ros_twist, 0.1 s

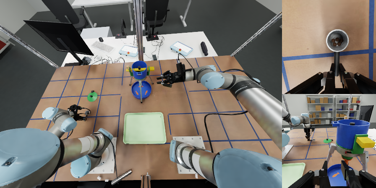R 512 -128 309, 7 94 -34, 100 -8 0, 32. L 287 575 33, 0 0 -100, -10 -100 0, 12. Camera 182 -19 813, 41 4 -91, -2 -100 -5

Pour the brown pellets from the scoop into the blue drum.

right_twist: {linear: {x: 0.000, y: 0.000, z: 0.000}, angular: {x: 0.00, y: 0.00, z: 0.00}}
right_gripper: {position: 0.032}
left_twist: {linear: {x: 0.062, y: -0.073, z: 0.100}, angular: {x: -0.06, y: -0.08, z: 0.24}}
left_gripper: {position: 0.000}
